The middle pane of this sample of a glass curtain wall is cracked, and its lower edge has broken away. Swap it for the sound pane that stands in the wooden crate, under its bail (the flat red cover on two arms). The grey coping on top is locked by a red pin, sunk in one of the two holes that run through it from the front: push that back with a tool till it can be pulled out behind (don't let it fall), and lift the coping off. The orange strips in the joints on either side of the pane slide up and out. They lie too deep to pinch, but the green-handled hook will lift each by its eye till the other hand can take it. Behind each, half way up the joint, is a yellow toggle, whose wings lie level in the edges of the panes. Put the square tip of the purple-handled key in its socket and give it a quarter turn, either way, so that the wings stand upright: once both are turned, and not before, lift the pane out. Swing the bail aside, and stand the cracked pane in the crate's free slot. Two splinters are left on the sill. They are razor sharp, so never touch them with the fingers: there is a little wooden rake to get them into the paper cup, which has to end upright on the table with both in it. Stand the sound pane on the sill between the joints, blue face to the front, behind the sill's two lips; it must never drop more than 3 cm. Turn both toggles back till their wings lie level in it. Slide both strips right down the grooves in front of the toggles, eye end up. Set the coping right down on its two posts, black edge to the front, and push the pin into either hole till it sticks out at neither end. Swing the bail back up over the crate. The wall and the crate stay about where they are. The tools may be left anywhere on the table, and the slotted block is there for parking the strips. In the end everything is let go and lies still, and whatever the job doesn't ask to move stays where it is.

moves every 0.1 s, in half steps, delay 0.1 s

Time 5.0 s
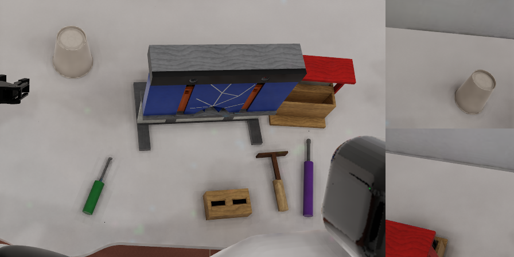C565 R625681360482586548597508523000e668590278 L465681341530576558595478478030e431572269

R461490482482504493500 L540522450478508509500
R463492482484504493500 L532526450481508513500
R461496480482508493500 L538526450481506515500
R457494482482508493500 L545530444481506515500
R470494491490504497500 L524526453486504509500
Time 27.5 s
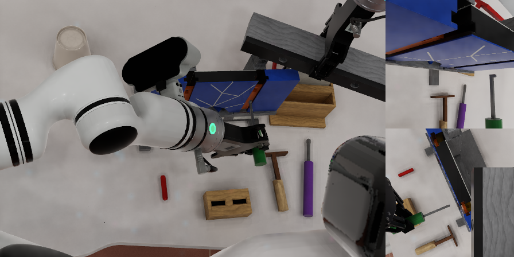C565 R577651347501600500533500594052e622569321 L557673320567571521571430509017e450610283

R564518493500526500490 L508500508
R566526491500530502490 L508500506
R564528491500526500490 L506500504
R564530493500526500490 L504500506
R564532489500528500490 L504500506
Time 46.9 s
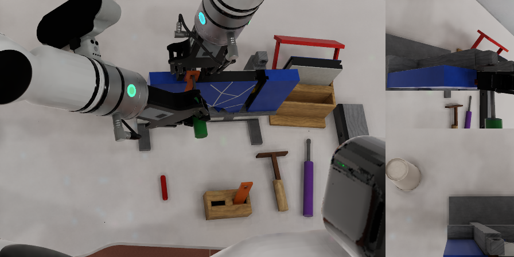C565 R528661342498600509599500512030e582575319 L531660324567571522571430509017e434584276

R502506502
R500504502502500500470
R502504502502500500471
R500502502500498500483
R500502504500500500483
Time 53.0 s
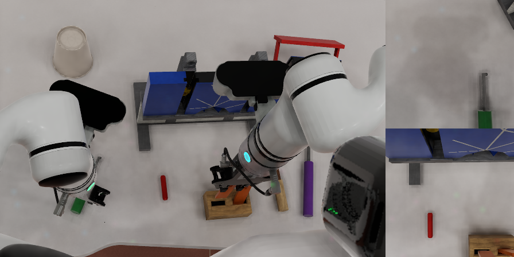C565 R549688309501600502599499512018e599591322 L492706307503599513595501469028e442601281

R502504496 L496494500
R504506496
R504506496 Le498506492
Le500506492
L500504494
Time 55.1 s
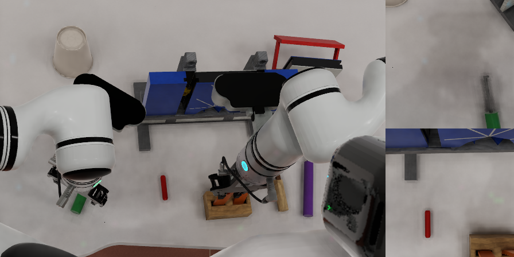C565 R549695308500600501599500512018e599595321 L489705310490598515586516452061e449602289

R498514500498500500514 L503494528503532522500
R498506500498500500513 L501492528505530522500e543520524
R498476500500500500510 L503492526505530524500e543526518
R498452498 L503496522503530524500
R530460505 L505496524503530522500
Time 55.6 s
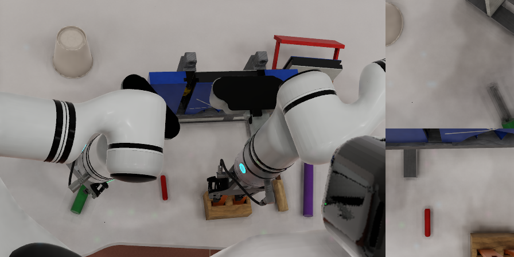C565 R549693307500600500599500512029e601595321 L488704316474594522564534431061e460605296

R562480507500502500500 L503492526503528520500
R554494507 L505494518503520514500e522522497
R550504508 L503494518503520514500e520528491
R560512503500504500500 L497498514501522520500
R548510504 L501498512503516514500
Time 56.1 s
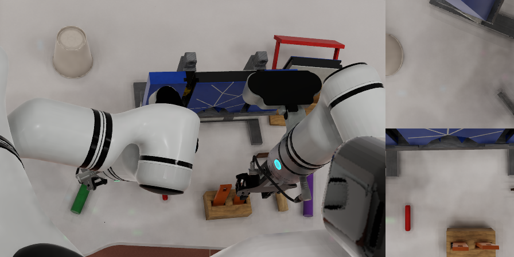C565 R563692307500600500599500511029e612592322 L486703321464588530541544420061e467609298

R542510504498506500500 L507496518505520514500
R548512502496506502500 L499494522503528520500e524524493
R558514503496508500500 L503492526503530522500e525530487
R550514506496510500500 L499496518503526522500
R544512504496510500500 L501496518503530524500
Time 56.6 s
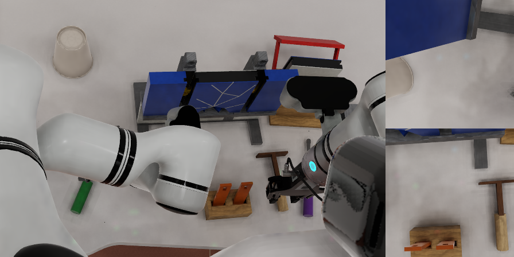C565 R574695308499600497600501505029e624593320 L486702326457581541514550415061e474613298

R542510502496510500500 L503492526503530524500
R536510502498508500500 L505492526503530522500e515524483
R532510502498508498500 L503492526505530522500e507530476
R528508503496508500500 L497498516503528522500
R526508503496508500500 L501496520503528522500
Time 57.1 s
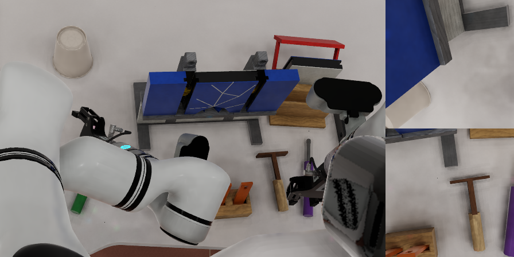C565 R583697308499600494600501499029e633593317 L485700332455570555478551417061e477618295

R526506503498508498500 L503492526503530522500
R520506501498506500500 L501494524503530522500e484536455
R518504501 L495496524503526522500e480536451
R518504501498504500500 L493496524505526522500
R516504501498504498500 L495496526503528522500
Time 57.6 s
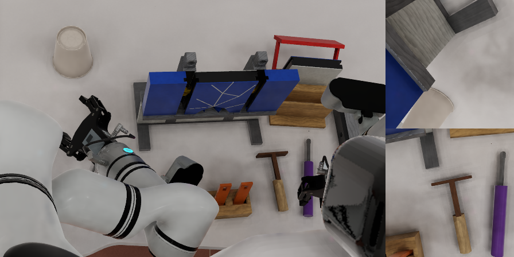C565 R588699308499600492600501494029e638593314 L485698340458558570446545429061e475624287

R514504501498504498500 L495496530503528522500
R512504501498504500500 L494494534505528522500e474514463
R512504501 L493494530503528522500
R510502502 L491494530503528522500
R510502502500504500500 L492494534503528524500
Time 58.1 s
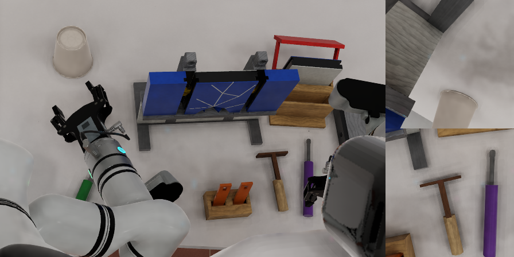C565 R590700308499600491600500491029e640592313 L484697348468549581420532449061e469626281

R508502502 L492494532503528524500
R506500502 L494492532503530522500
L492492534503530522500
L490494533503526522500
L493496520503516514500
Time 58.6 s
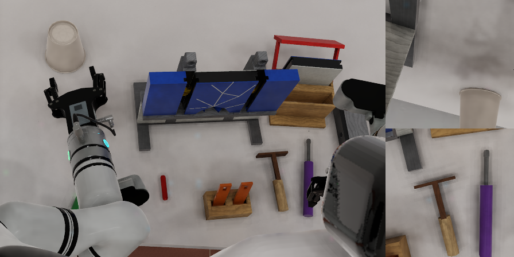C565 R591700307499600491599500490029e641592313 L483695357481541589405515473061e463625277

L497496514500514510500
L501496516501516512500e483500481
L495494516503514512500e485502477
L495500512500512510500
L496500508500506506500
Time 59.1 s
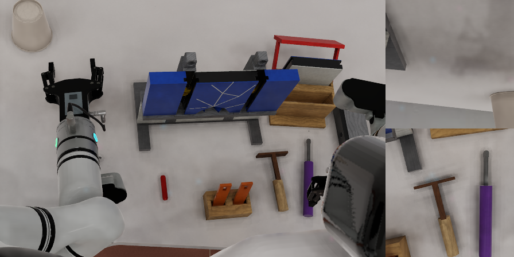C565 R591700308499600491599500490029e641592313 L482695361488539591401505485061e459624274

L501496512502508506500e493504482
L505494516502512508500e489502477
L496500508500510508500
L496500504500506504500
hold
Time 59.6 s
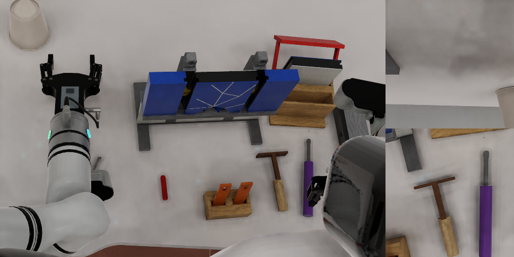C565 R591700308499600491599500490029e641593313 L482694363493538592400500492061e457624272

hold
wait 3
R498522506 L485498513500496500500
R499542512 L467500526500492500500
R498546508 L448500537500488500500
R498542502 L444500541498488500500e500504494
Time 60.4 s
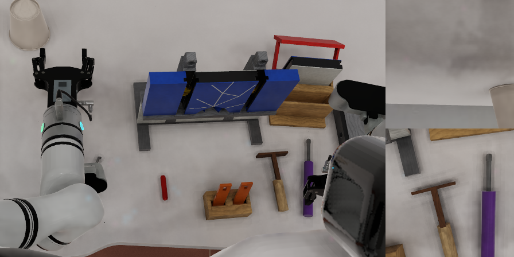C565 R591707310499600491599500490029e640597312 L474694369487538592401500486061e457623273

R498538500 L446500541498488500500e502506490
R498536498 L448510533498490500500
R498534496 L450512539498490500500
R498522496 L466502534498492500500
R498510498498498498471 L487506529
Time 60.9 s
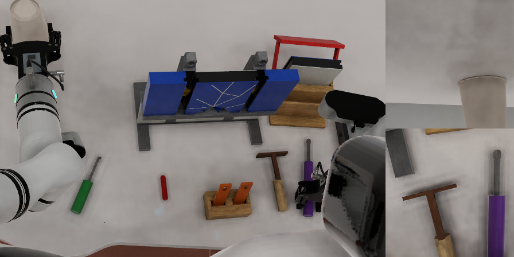C565 R591714310499600491599500490029e638601311 L462695378479539590403499478061e459623276

R498504500500498498471 L494512532
R500502498500500500483 L492512538
R500502498500500500485 L500514540
R498474498500500500485 L502514536
R496446496500500498485 L506512532
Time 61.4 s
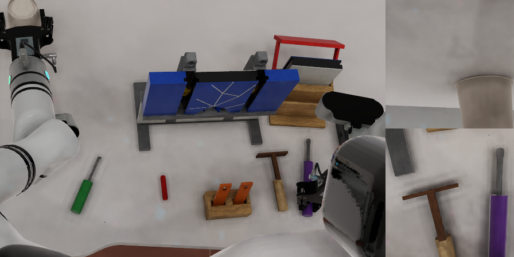C565 R591713309499600490600500490016e636601313 L459698386479539589403499477061e464623281

R478438497500496492490 L507508518500502500487
R464444492501492486490 L510504507500502500487
R447446487501488486490 L506502502500500500491
R461462488500490490490 L506502500500500500492
R461464490499490488490 L504502500500500498492
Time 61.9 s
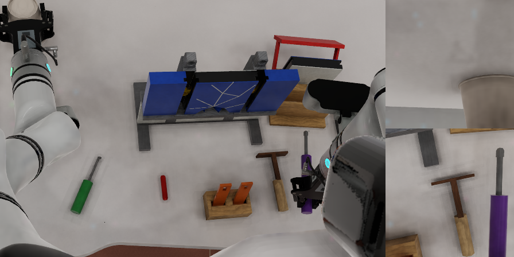C565 R583699307508599491599491495016e624595319 L459699389479539590403499478056e468624283

R457456490499490482490 L504502500
R439450489501486484490 L504502500
R460466492501490488490 L504502500
R448454501501488482490 L504476498500498498490
R428432510501484470490 L504450498498498496490
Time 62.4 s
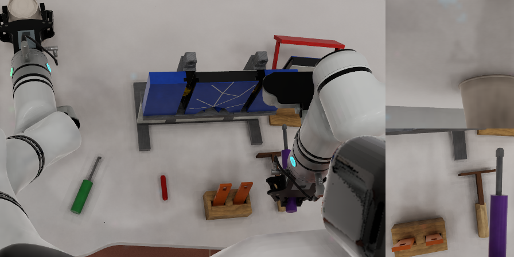C565 R573688306525597492597475503016e603591321 L462698389480540590402500478056e467623283

R420434510501482474490 L488456493497486482490
R444450509501486478490 L477476487497474474490
R474474507501492488490 L491496484495474470490
R490494498 L497504486494476468490
L493504486495476470490
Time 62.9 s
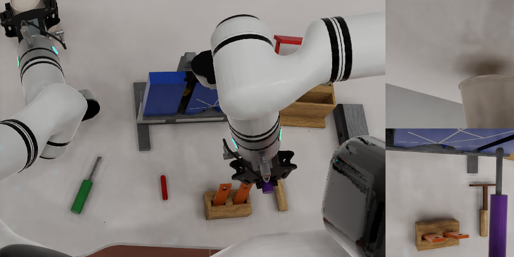C565 R560678308538592495592462512016e580586317 L461692387476548584410520462056e459619282

L495504486493476470490
L497502486492476468490
L497500488495476470490
L497502488495476470490
L499502488495478470490
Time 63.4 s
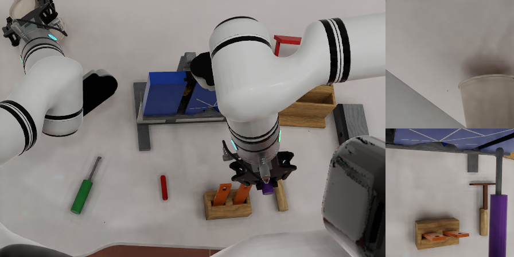C565 R560678308539592495592462512016e580586317 L462694383474561575429541443056e457617283

Re496488500 L499500488493478470490
Re496488500 L497502488493476470490
R496498504 L500500490495476470490
L501502488495476470490
L499502486493476470490
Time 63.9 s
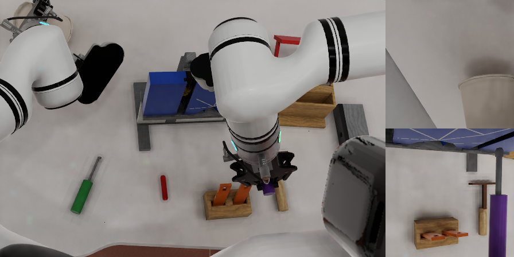C565 R561678308539592495592462512016e579585317 L463694380479571567456554428056e455614284

L499504486493478470490
L499502488493478470490
L501502488492476468490
L499502488494476468490
L499504486495476470490
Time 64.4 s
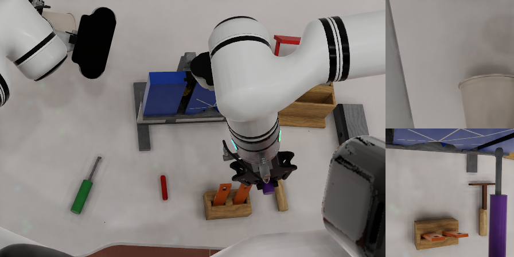C565 R560678308539592495592462512016e579585317 L464695378488580559488558419056e452612283

L499510474493476470490
L502512466491478470490
L506514450490476468490
L511516437492476468490
L510522425493478472490
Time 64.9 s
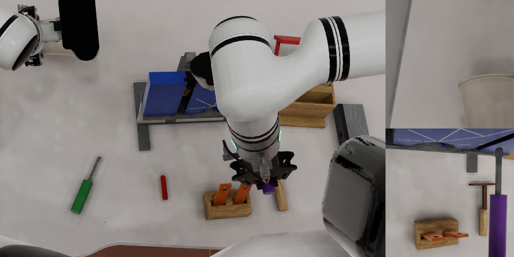C565 R560678308539592495592462512016e579584317 L467696369500585553521552417056e448612278

L510522423491480474490
Re496488500 L507518442493486480490e480500461
Re496488500 L507516442493484480490e482498457
L511514435495482476490
L507516444495486482490
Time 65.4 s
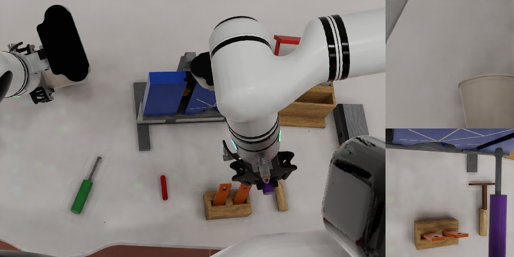C565 R560678308539592495592462512016e579583317 L472700352512586549545540420056e444614264

L507518442493484482490
L517514437495480476490
L511516441495484480490
L511516443493486480490e494496452
L513514445495486478490e494494454
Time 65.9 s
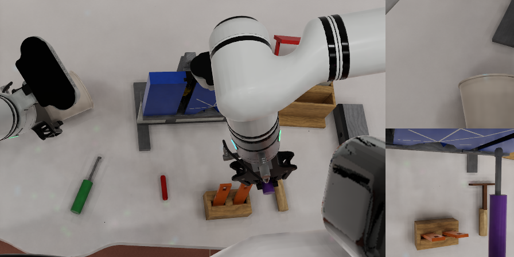C565 R560678308539592495592462512016e579583317 L476703340520585548560528426056e443616252

L509514445495486482490
L502510464496490490490
L505514474498494492490
L507518478498494492490
L505520474496492492490
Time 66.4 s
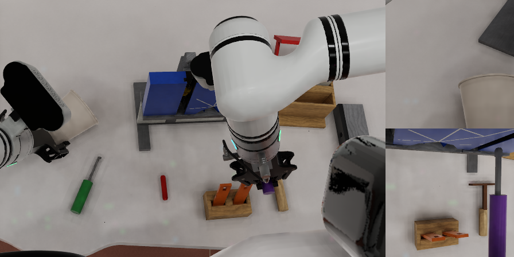C565 R560678308539592495592462512016e579583317 L477706332525584548569520430056e443615245

L503512484498496494490
L500514490
L498516496
L500518496
L504514498
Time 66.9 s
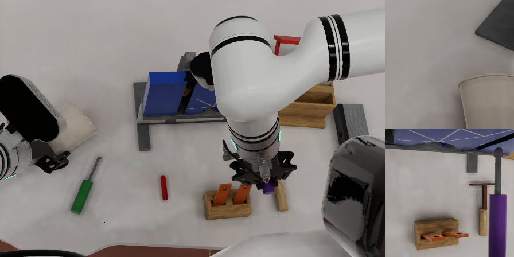C565 R560678308539592495592462512016e579583317 L477710330526584548571517431056e444616244

L504508498500500500514
L502506496498500500507
L500504496498500500505
L500502496
L500502496492500504500
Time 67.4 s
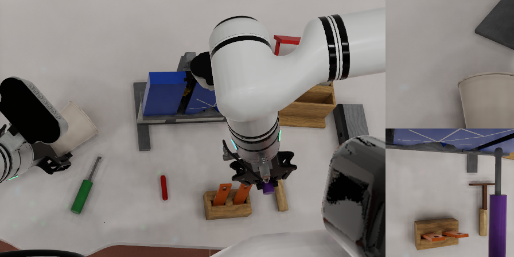C565 R560678308539592495592462512016e579583317 L478710330526584548571518431061e444617246

L500504496484500509500
Re496490498 L504500502479502515500
Re496488498 L504500502471500519500
L504498504469502522500
L504498506471502521500
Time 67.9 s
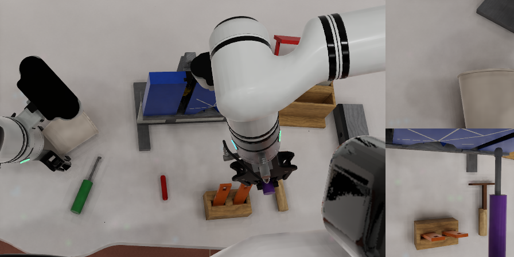C565 R560678308539592495592462512016e578582317 L477711329513595529570511430061e447618259

L502500502469502522500
L504500502469502522500
L506498504469500522500
L508498502469500520500
L510496502469500520500
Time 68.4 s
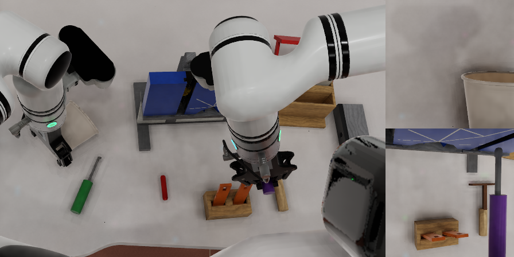C565 R560678308539592495592462512016e578582317 L476712329494600501570505429061e457616283

L510496500469500520500
L512496501475502515500
L512496501481500513500
L510498500488500507500
L510498498
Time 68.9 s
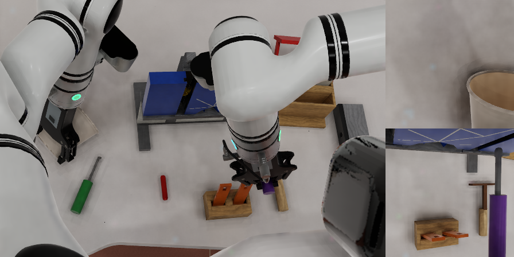C565 R560678308539592495592462512016e578582317 L477711329481596482570500429061e473612299

L504500496
hold
hold
L500500496
L500500496
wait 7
R500500506 L502500504500504500500
R501500512502500500490 L502500510500508502500
R499500514 L502498510500506502487
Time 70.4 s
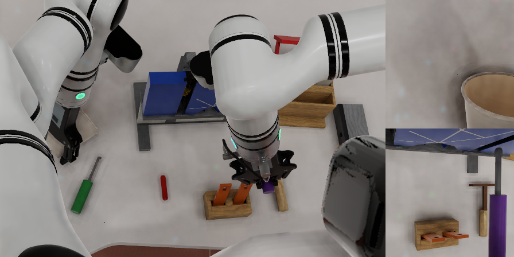C565 R560678309539592496592462512016e578582317 L477711329480596481568499427061e476611300

R499500516 L502498508502502500487
R499500516 L500500506502500500491
R499500514 L498500502500500500492
R501500512 L502474500502500498492
R500500510 L508448502506500496490
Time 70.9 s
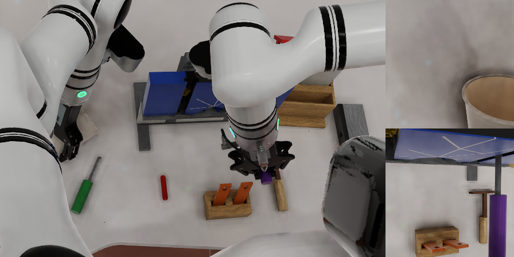C565 R560678313539592496592462512016e578581317 L479709330481597482567499426056e473611299

R500500508 L514462493515500485490
R500500508 L521484487523500475490
R500500506 L525496477525500471490
R498502506 L525498481525498471490
R498502506 L527500481525498471490
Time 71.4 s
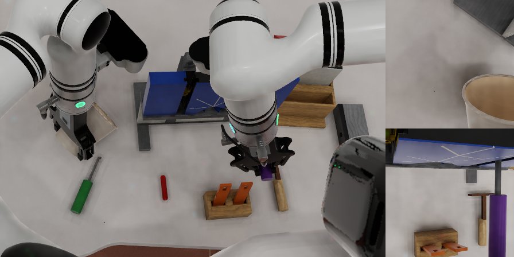C565 R560678314539592496592462512016e578582317 L487703328503600501566499425056e457614284

R500500504 L529500481525498471490
L531502478525500473490
L531500480525500473490
L533500480525498471490e475504397
L535498480524498469490e483500397
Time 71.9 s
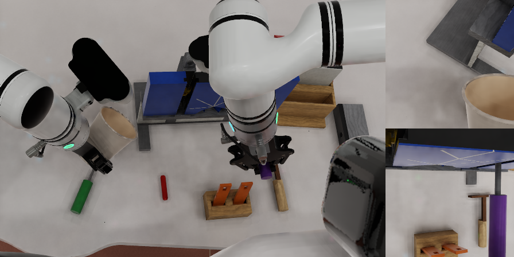C565 R560678314539592496592462512016e578582317 L498703324529593524565499424056e448619260

L539500482524498469490
L545502488524496469490
L560508495524496469490
L566512503523496471490
L546508504513496479490e515510483
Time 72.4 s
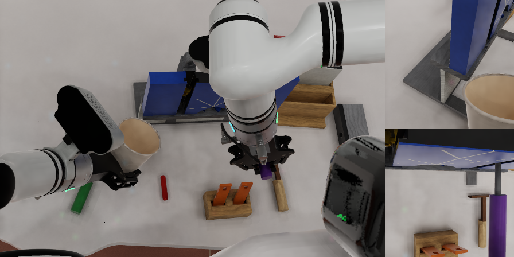C565 R560678314539592496592462512016e578582317 L511704322552574543563501422056e450622242

L545508510511496481490e520514495
L555512517517498481490
L567514515513496477490
L569510515511496477490
L565508513513498479490
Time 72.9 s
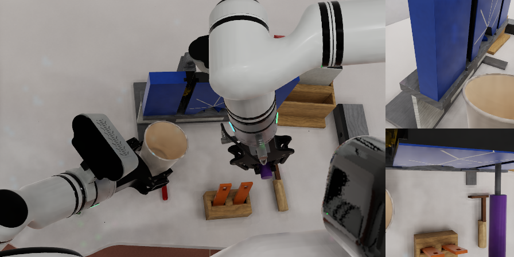C565 R560678314539592496592462512016e578582317 L524707326562559552563502422056e460629239

L558508507509498480490
L548506508505498484490
L536502506505500488490
Re496490498 L530500507506500492490
Re496490498 L524502505504500492490e511506513
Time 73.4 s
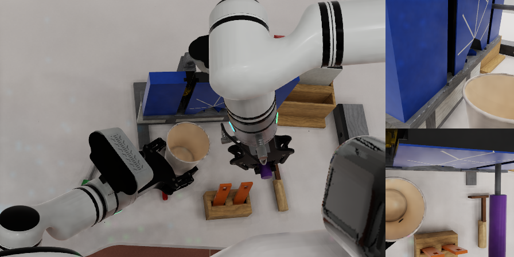C565 R560678314539592496592462512016e578581317 L534709327568548556564501423056e473635241

L522500505504500494490e505504516
L514502507504500494490
L516502505504500496490
L520500503504500494490
L520498503504500494490
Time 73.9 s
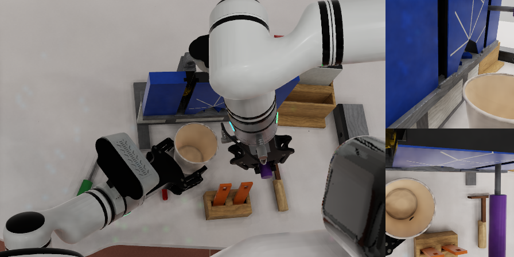C565 R560678314539592496592462512016e578580317 L538710328570542558563501423056e475636243

L512500503e497500512
L508498504e488498509
L494502504
L494504500
hold
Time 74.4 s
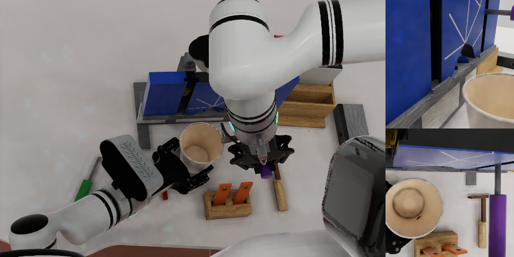C565 R560678314539592496592462512016e578580317 L540710329571541558564500423056e476636246

hold
R500502502 L504506510500502504490
L509514520500502506490
R500502502500500504490 L515514525
R500502504500500510490 L517510527498502504490
R498502504499500514490 L519504527e500500532
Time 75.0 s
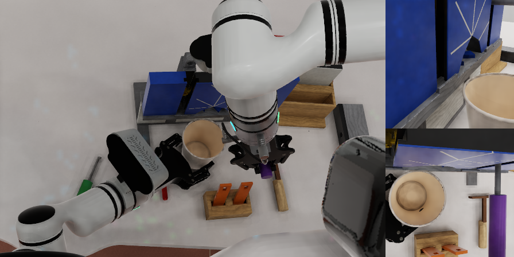C565 R560678314536593496593464512016e580580318 L542713333570544557563501422056e477637250

R498500504499500516490 L517500527
R498500504499502518490 L507502522
R496500504499502518490 L505502514
R496500504499502518490 L502502506502500500514
R498500504499502520490 L502500504502500500506
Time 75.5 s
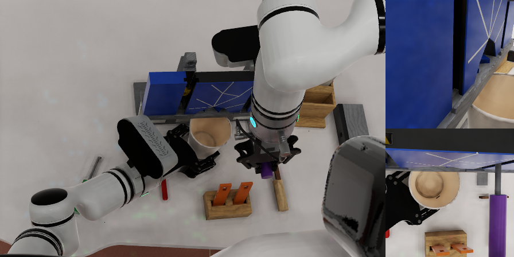C565 R560678314523597494597478513016e592578322 L544713337569544557563503422057e477637255

R498500504497502520490 L504500502e488496509
R498500504497500522490 Le486496509
R498502504499500522490 L486500499
R496502504499502524490 L479502489
R496500502497502524490 L477500483
